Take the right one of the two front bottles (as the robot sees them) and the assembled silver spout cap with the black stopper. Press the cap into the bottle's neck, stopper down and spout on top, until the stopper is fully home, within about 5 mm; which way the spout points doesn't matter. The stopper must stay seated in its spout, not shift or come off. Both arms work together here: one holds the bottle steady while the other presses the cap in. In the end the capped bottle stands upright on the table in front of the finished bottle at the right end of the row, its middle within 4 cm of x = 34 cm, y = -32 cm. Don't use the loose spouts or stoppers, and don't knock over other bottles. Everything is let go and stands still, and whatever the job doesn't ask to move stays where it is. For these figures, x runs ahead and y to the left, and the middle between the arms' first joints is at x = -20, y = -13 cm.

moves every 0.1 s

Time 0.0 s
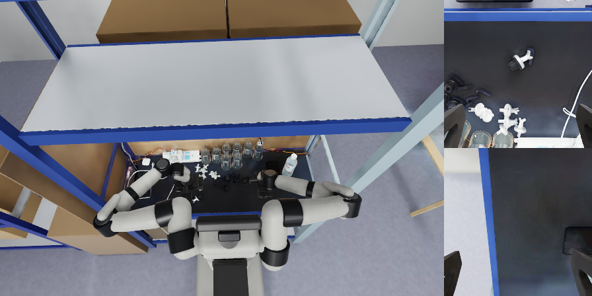C557 R542786371501600500496500600089e600699320 L455778366503600497400503496089e394713309

R500502504501501503489 L499503500499495498469
R501504508502502507489 L497507500498490497468
R503506512504504510494 L495511500496486496482
R505507512504505510500 L495512499496485495500
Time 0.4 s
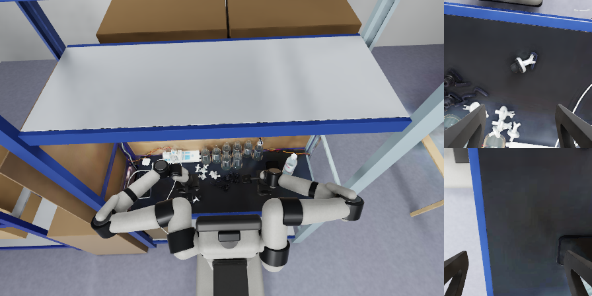C557 R541788374490599503499497600078e602699318 L455780366510599495402509482056e393711307

R504506507502503507500e499492496 L495508499497489497500e500486496
R503505508502503507500e498491497 L494508499497489497500e500485497
R501502514504504509500 L495508502497486496500
R501500514504502507500 L492506504498489498500
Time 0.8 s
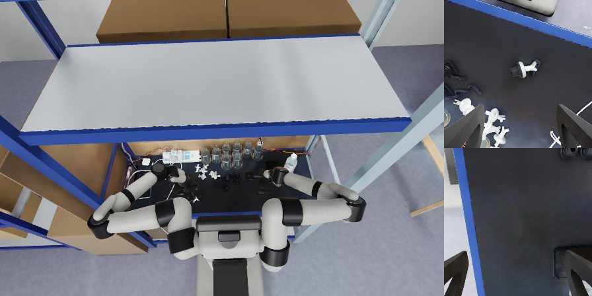C557 R541790378478597506504494600078e602698317 L454783367517598494407514465057e393706306

R504505509502503507500 L494509500497489497500
R502506511503504510500 L497512499496485495500
R504504510503504507500 L495510498496488497500
R504505509503504507500 L495509498496489497500
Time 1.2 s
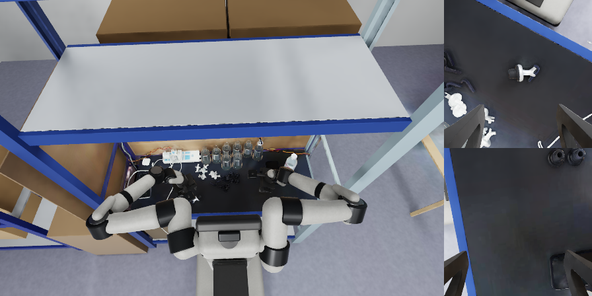C557 R541792381468594510509493599078e603699316 L453786367524597494415518450057e393704304

R501504512504503510500 L496510500496486495500
R504504510503503507500 L495510499497489497500
R504505509502504507500 L495510498497488497500
R500504513504504510500 L496511499496485495500
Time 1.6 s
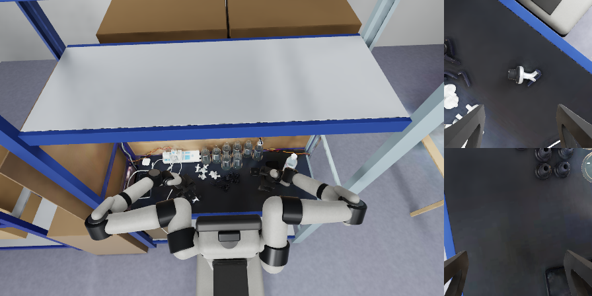C557 R541794385457589515514490599078e604701315 L452789368531595495426521436057e393702304

R503504511503503507500 L496510497496489496500
R502505508502503507500 L495510499496489497500
R500503513504504510500 L496510500496485495500
R501503511503503507500 L496510499497489497500
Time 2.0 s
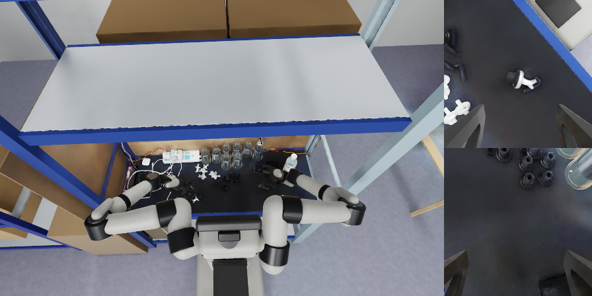C557 R543796389448583520520489597078e604704316 L451793368538592497440523423057e393702303

R500505509503503508500 L495510498496489497500
R498503513504503511500 L496510500496486495500
R500504510503503508500 L495510499496489497500
R499504509502503508500 L496510499496489497500
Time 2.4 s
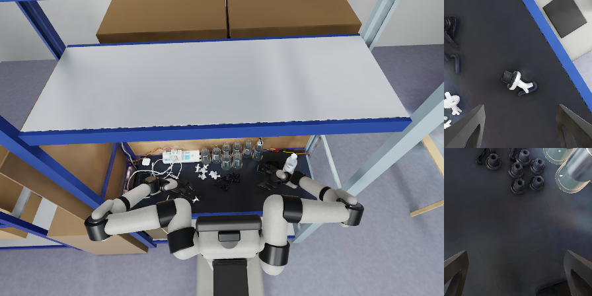C557 R543798392440576524525489596078e604708316 L451796368544590500454522414057e393702303

R497502514504504511500 L497511500496485495500
R499503512503503507500 L496510499497488496500
R498505509503503507500 L496510498497489497500
R496503513504503511500 L496511501496486495500
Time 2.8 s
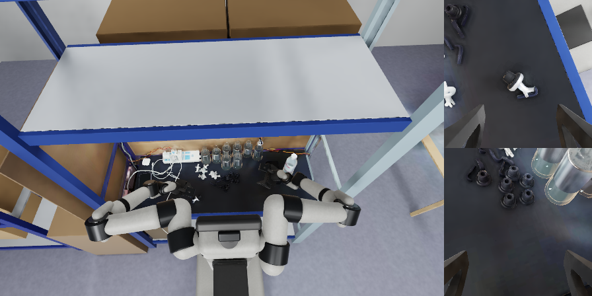C557 R542799396433569529529489595078e604712317 L450798369549587505469523408057e393703302

R499504511503503508500 L496510498496489496500
R498505508502503508500 L496511499496488497500
R496502513504503511500 L498510500496485495500
R499503511503503508500 L499509498497489496500
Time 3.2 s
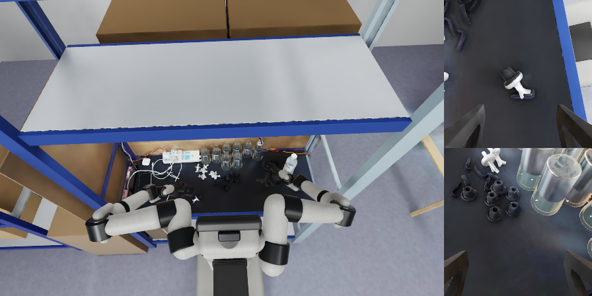C557 R542801401426557536536489592078e603720319 L449803369553584511490519402057e393704302

R497505508502503508500 L497511499497489496500
R495503511503503511500 L497511502496486495500
R497503509502502508500 L497511499496489497500
R495505507502502508500 L500510498497489496500
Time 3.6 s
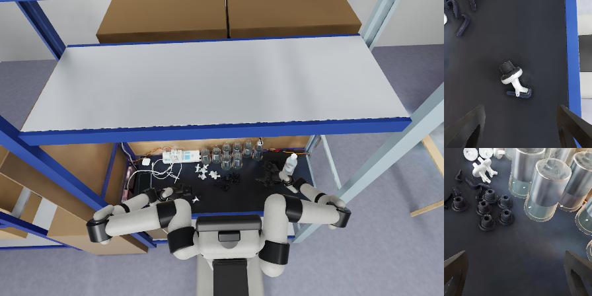C557 R542803404422548540541491591078e601726319 L447806370555582517507516401057e393706302

R495502512504503511500 L500510501497486494500
R497502510503503509500 L499510499496489495500
R495504506502502508500 L499510499496490496500
R495502510503502509500 L500509501497488496500
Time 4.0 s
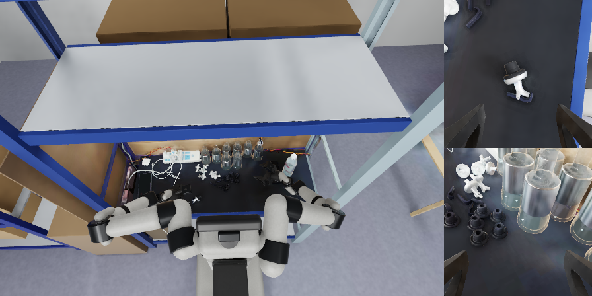C557 R541805408419536545546493589078e599734320 L447809371558578524524512404057e393708301

R496502511503502508500 L499511499497488496500
R493503508502502508500 L500510499497490496500
R494502507502502508500 L499509500497490496500
R495501507503502507500 L500509500497490496500e503504502
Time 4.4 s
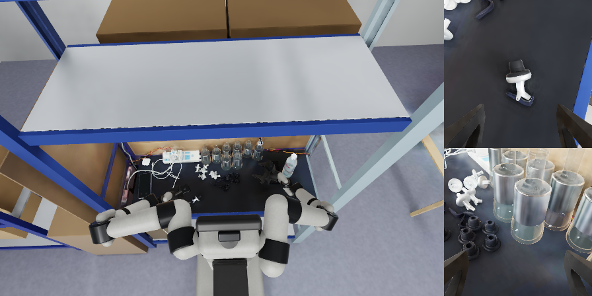C557 R539806411417527549550495587078e596741321 L447813370558576529539506408057e393710301

R496501507503502507500 L500509499497491497500e503504503
R495500506502501506500 L501500508500494497500
R495500505502501505500e492508505 L501494514502495498500
R495499506502501505500 L500502504499495498500
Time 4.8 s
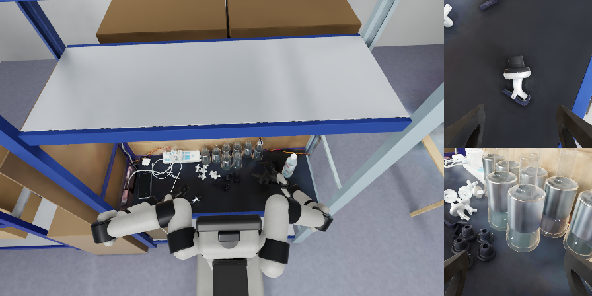C557 R539807414417520552552497585078e592746321 L446814371558575533547503412057e394712302

R496499506502501505500 L500503502499495498500
R494497505502501505500 L500504501499496498500
R496498504502501504500 L501504500499496498500
R498499503501501503500 L501504499499497498500
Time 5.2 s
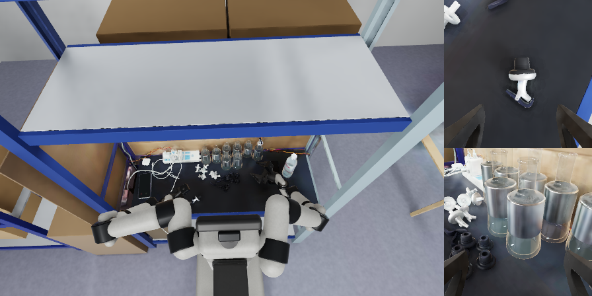C557 R537808415416515553553499584078e590749322 L446815372557574536552502414057e394713302

R499498503 L502504499
R498498503501500502500 L502505499
R498498504502500503500 L503505500
R498498503502501503500 L503506501
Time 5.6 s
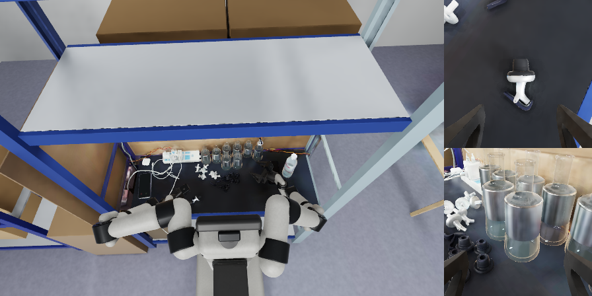C557 R536808416416512554554500584078e589751322 L447816372558573536552501415057e394714302

R497499502501501503500 L503506500
R498499503 L503506500
R498498503502501502500 L501505501
R499497502 L500503501
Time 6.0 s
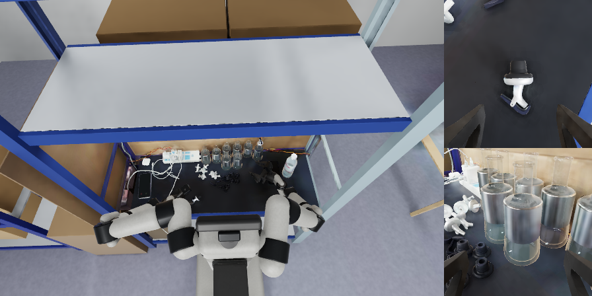C557 R535808416417509555555501583078e587752322 L448818372558573536553499415057e394716302

R499498501 L499502501
R500498501
R500497502
R500497502
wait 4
R496500504 L502503501
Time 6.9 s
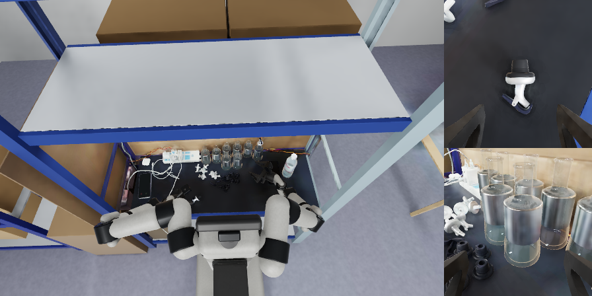C557 R535808416417509555555500583078e587753322 L448818372558573536553500415057e394717302

R491501508 L504505502
R488501511 L507506502
R487502511 L506506503
R488503510 L506507503
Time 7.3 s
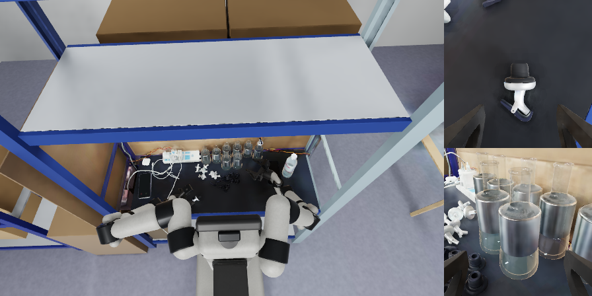C557 R531808420417507555556500583078e583755325 L450821373558573536553500415057e395720303

R489504509 L505506503
R489504509 L506506502
R488503509 L506506503
R487503509 L506506503
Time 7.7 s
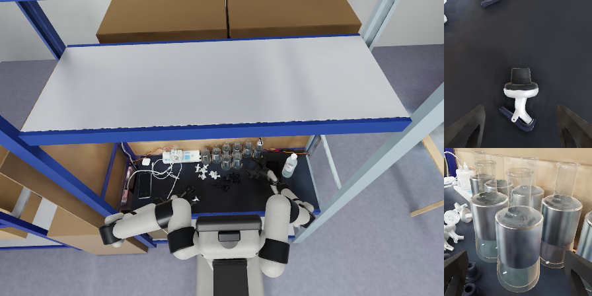C557 R527809424417507555555500583078e579756328 L452824374558573536553500415057e395724303

R488503510 L506506502
R488503509 L505506502
R488503508 L505506502
R493503505 L504504502
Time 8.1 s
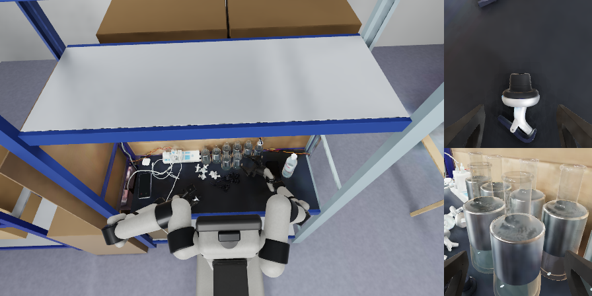C557 R522809427417507555556500583078e575757331 L454826375558573536553500415057e396727304

R494503504 L504503502
R493504505 L503504502
R491503506 L504504501
R491502505 L504504501
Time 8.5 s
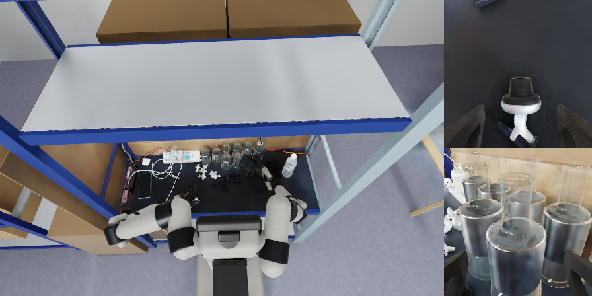C557 R520809429417507556556500583078e573758332 L455827376558573536553500415057e397729304

R493503505 L503504501
R494504504 L503503502
R494503503 L503503501
R494502503 L503502501
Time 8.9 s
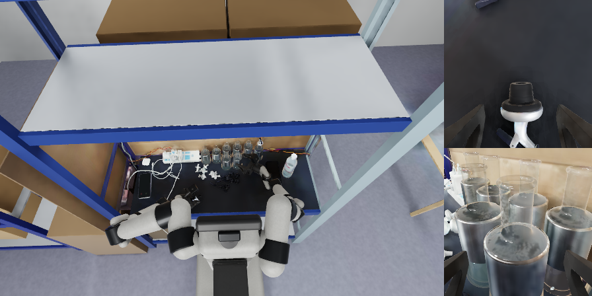C557 R517810431417507555556500583078e570758334 L456829377558573536553500415057e397731304

R495503503 L502503500
R496503503 L502502500
R495503502 L502502501
R495503502 L502502501
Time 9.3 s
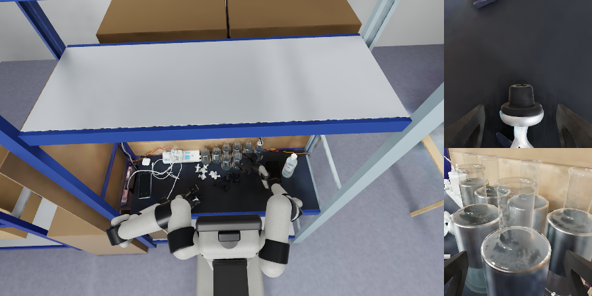C557 R516810432417507555556500583078e569758335 L456830377557573536553501415057e398732304

R496503502 L502502500
R496503503 L502502500
R496503503 L502502500
R495502502 L502502500
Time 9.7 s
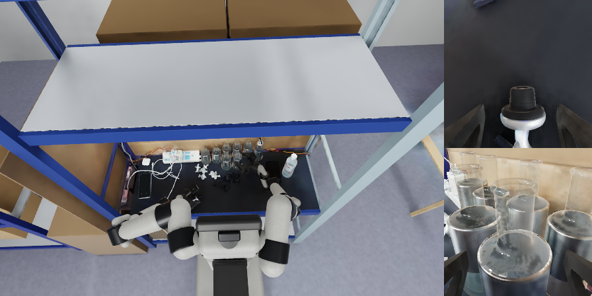C557 R514810433417507555556500583078e567759336 L457830378557573536553501415057e398733305

R495502502 L503502500
R496503502 L502503500
R496503502 L502502500
R497503501
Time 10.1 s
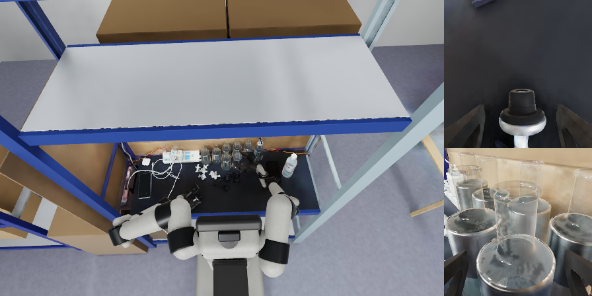C557 R513810434417507555556500583078e566759337 L457831378557573536553501415057e398734305

R499502500
R500503500
R500503500
R500502500
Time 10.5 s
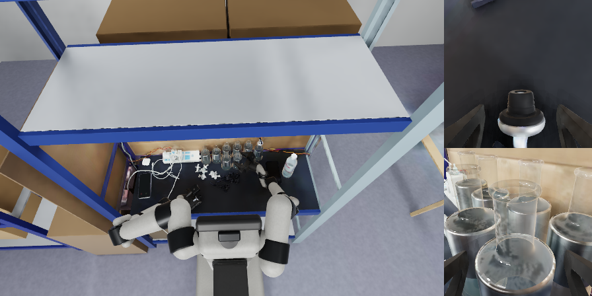C557 R513810434417508555556500583078e565759337 L457831378558573536553500415057e398734305

hold
hold
hold
hold
R500500500500500500460 L500500500500500500460
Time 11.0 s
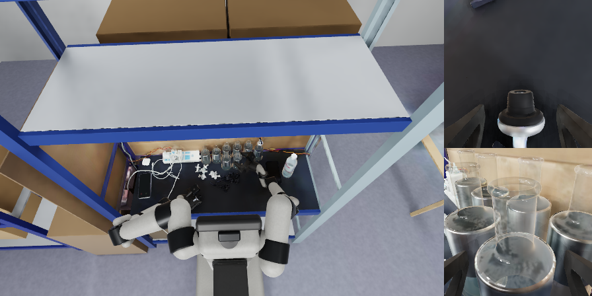C557 R513811434417508555556500583078e565759337 L458831378558573536553500415057e398734305

R500500500500500500460 L500500500500500500460
R500500499500500500460 L500500500500500500460
R500500500500500500460 L500500500500500500468
R500499500500500500460 L500500500500500500468
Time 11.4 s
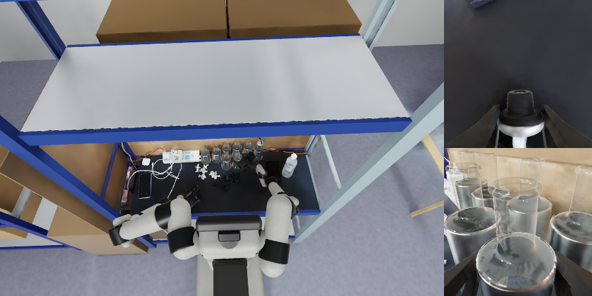C557 R513811434417508555555500583056e565759337 L458831378558573536553500415033e398734305

R500500500500500500460 L500500500500500500468
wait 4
R502495500
R503490500
R512486499
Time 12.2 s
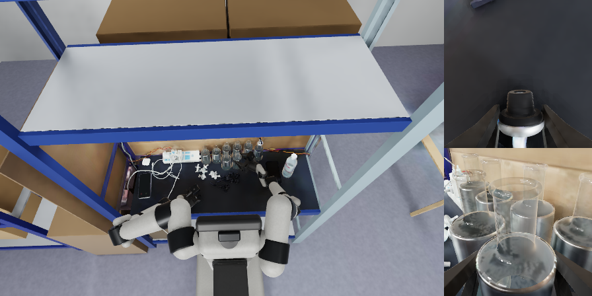C557 R513808433416508554554501584056e568758336 L458831378558573536553500415033e398734305

R521485498500502500490
R527490497500503500490
R528496496500503499490
R526500494500503500490
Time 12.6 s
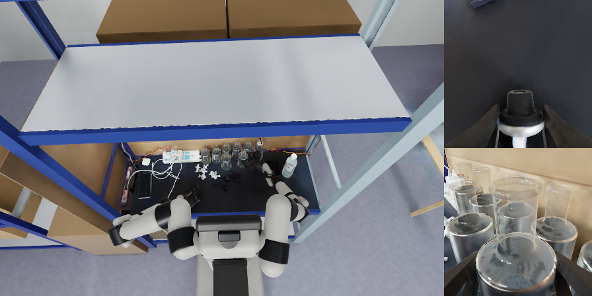C557 R522805433418508557557500582056e575755333 L458831378558573536553500415033e398734305

R525501493500503500490
R525501493500503500490
R526500494501503500490
R524500494
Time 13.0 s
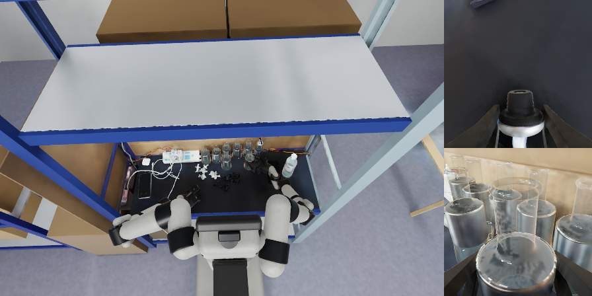C557 R532807430420509560560501580056e580754330 L458831378558573536553500415033e398734305

R521501495501502501490
R516501497
R513502498
R512502498
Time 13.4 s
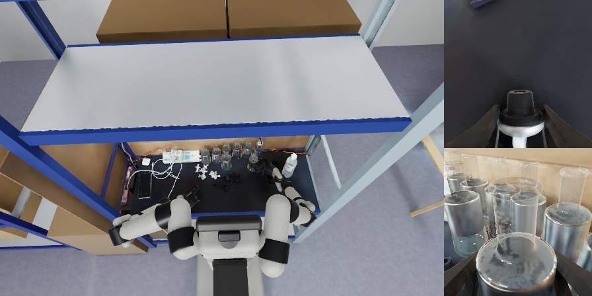C557 R536808428421509561561501579056e581755328 L458831378558573536553500415033e398734305

R512502499
R507501499
R505501499
R503501500
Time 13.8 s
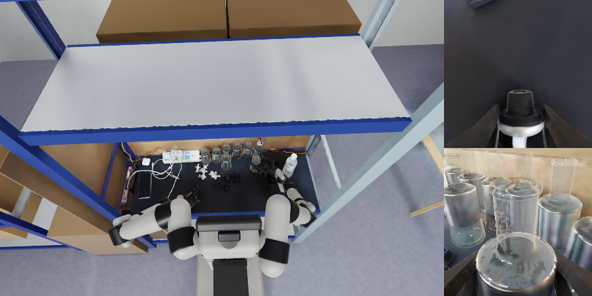C557 R541810428421510561561501579056e581755328 L458831378558573536553500415033e398734305

R503501500
R501501500
hold
R500501501
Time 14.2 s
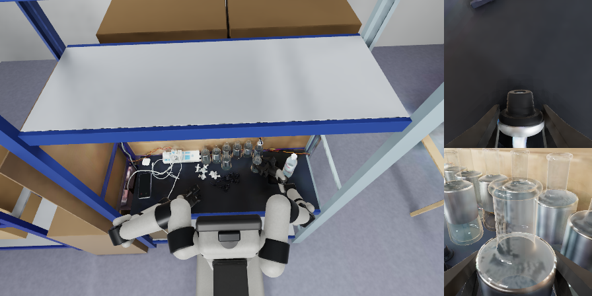C557 R542811428422509561562501579056e580756328 L458831378558573536553500415033e398734305

R500502500
hold
hold
hold
hold
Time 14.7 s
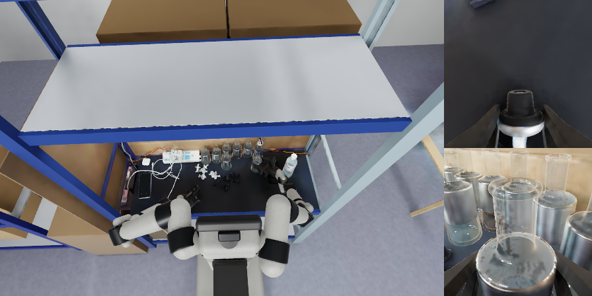C557 R542811428422508561562501579056e579756329 L458831378558573536553500415033e398734305

L501493501
L502486501
L506477504503503502490
L505472507506505505490
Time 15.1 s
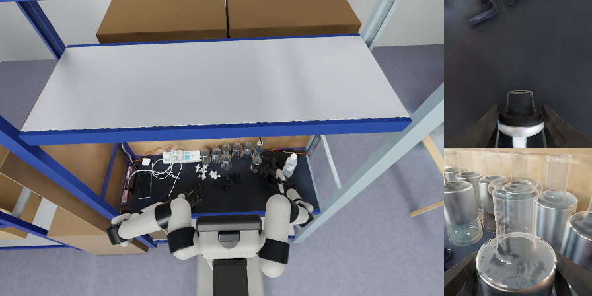C557 R542811428421508561562501579056e579757329 L461826378558573535550502414033e398732305

L513473512510508508490
L520476515513510509490
L526477517514511509490
L530476517514511508490
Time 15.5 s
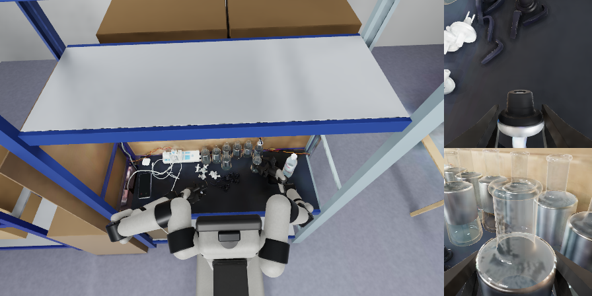C557 R542811428421508561562501579056e579757329 L468817383553575539535522409033e398730307

L530475518514511508490
L528476518514512509490
L529475518514512509490
L530475517514512508490
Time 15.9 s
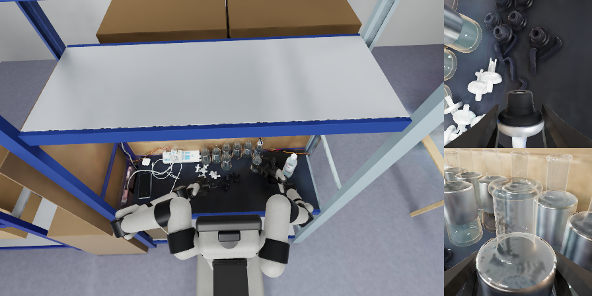C557 R542811428421508561562500579056e579757329 L478809390549575545516543411033e401732312

L531475516514512508490
L530476515513512508490
L530475516513512508490
L530475517514512509490
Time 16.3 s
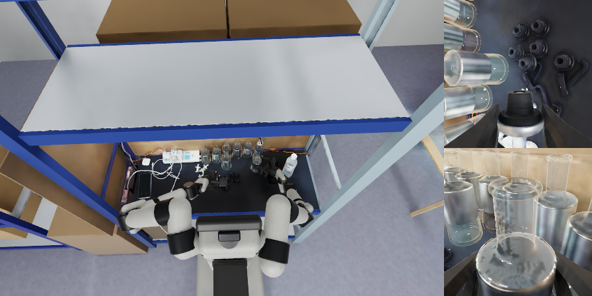C557 R542811428421508561562500579056e579757329 L489801396547573550495559419033e404733318

L530475517514512509490
L528476516513512509490
L527476517514512509490
L528476517514512509490
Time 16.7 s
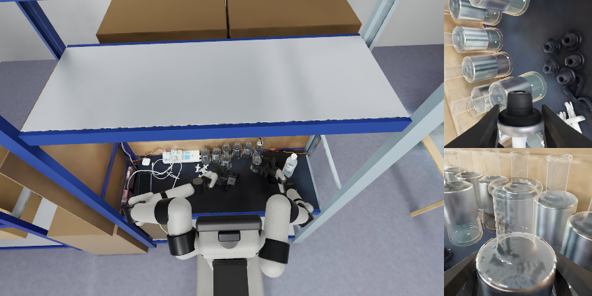C557 R542811428421508561562500579056e579757329 L500792403546569555473570434033e409733326

L529477516513512509490
L529476515513513509490
L530476514514513509490
L530476515514513509490
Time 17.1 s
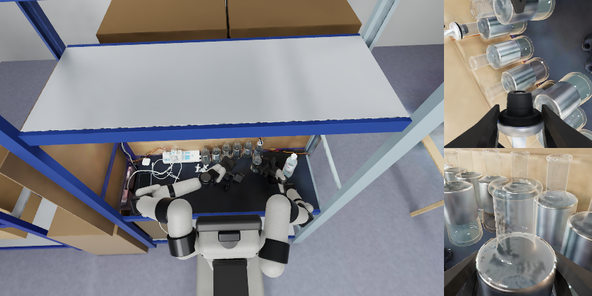C557 R542811428421508561562500579056e579757329 L511784409546565560454575454033e415730334

L525483511513513509490
L518489508514513509490
L514496505513513510490
L513497505513513510490
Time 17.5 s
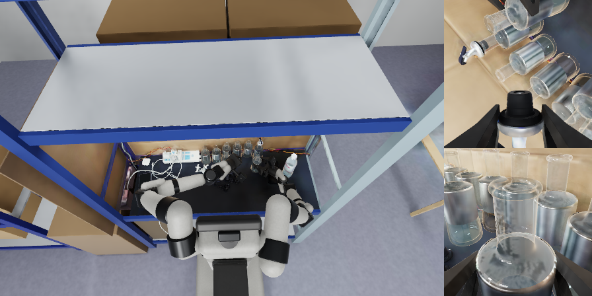C557 R542811428421508561562500579056e579757329 L517781413547561563436573476033e419728339

L515494506514513509490
L515495506514513509490e509497508
L515498506513513509490e510498507
L515499505513512509490
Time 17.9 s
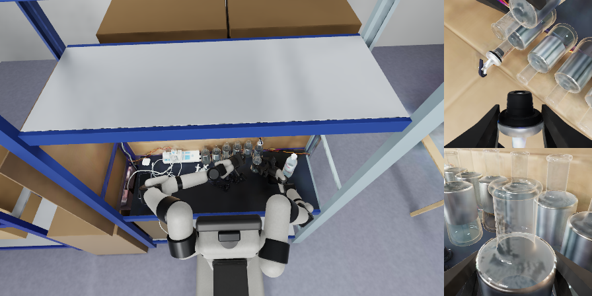C557 R542811428421508561562500579056e579757329 L521781415550557565426567498033e423726342

L514498506513512509490
L516498504513514509490
L515499506513513509490
L514500505513513509490
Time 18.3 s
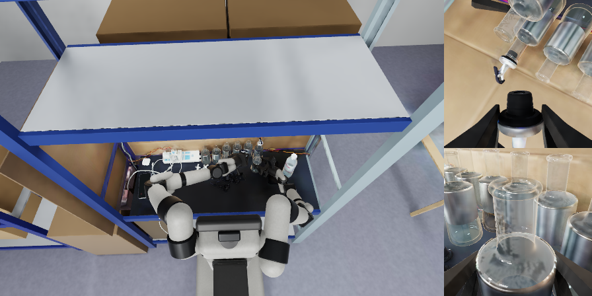C557 R542811428421508561562500579056e579757329 L527781419554551567419552525033e428724346

L515501504513513510490
L515501504513513510490
L516500505513513509490
L515501504513513509490
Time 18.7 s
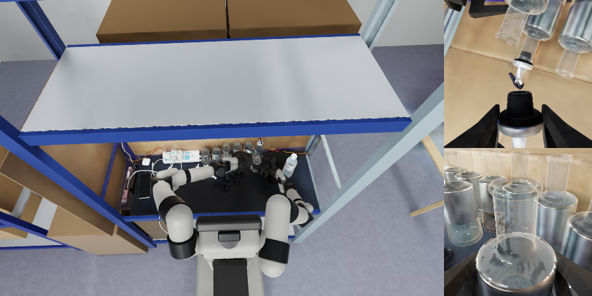C557 R542811428421508561562500579056e579757329 L532782422558547567418534547033e434723349

L515502504513513510490
L515503504513513510490
L515502504512513509490
L513503503511512509490
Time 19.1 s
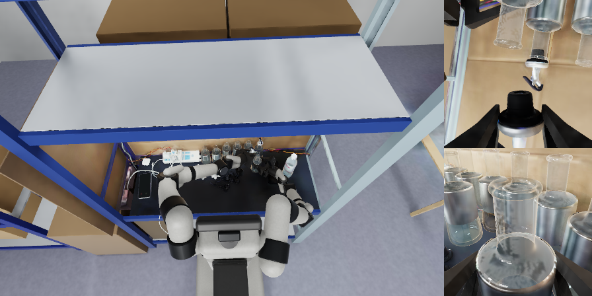C557 R542811428421508561562500579056e579757329 L536783424562544565424516563033e439721351

L509502502508508507490
L508502501505506505490
L509503501504506504490
L508504502504505504490
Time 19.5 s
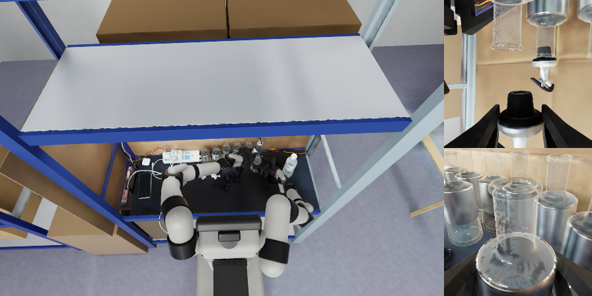C557 R542811428421508561562500579056e579757329 L540784426565542564429503570033e444721353

L505503500502503502490
L505503499
L505504501
L506504501
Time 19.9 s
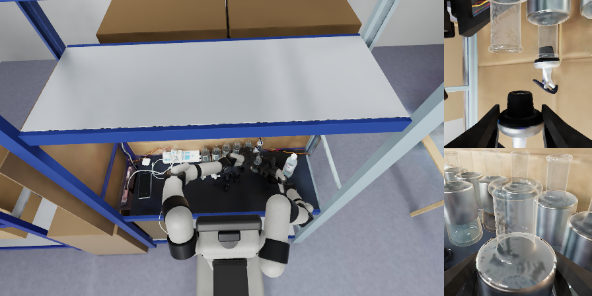C557 R542811428421508561562500579056e579757329 L541785427565542563430501571033e446721354

L506505500
L505504500
L504503501
L504503500
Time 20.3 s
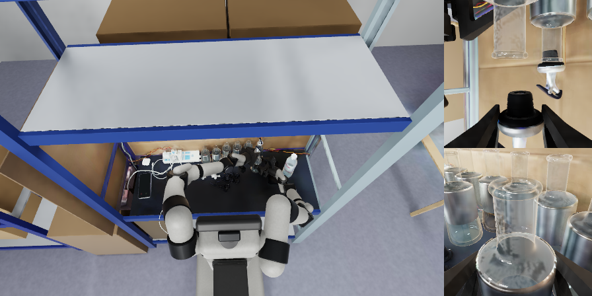C557 R542811428421508561562500579056e579757329 L543786428565542563430501572033e449723354

L504503501
L504503500
L503504500
L503505499
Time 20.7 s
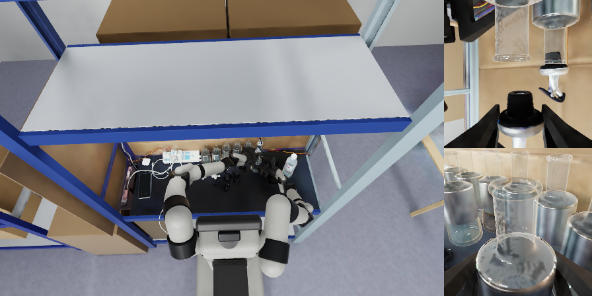C557 R542811428421508561562500579056e579757329 L545787428565542563430501572033e450723354

L502506500
L502505500
L503505500
L503504500e507498501
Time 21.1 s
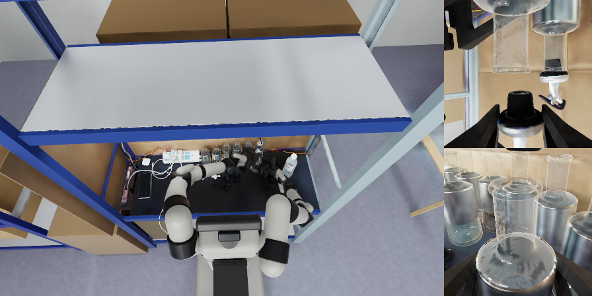C557 R542811428421508561562500579056e579757329 L545789429565542563430501572033e452725354

L502503499e506496501
L501501498
L501497500
L501498500
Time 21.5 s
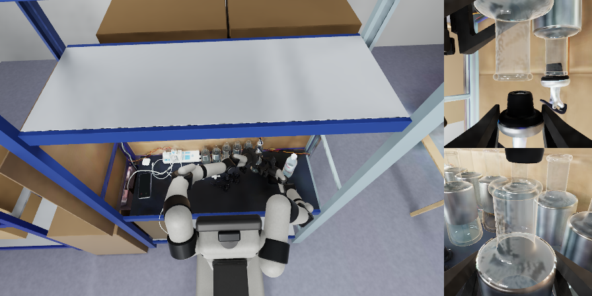C557 R542811428421508561562500579056e579757329 L545790429565543563430501572033e453724354

hold
hold
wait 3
L500501498
L500502496
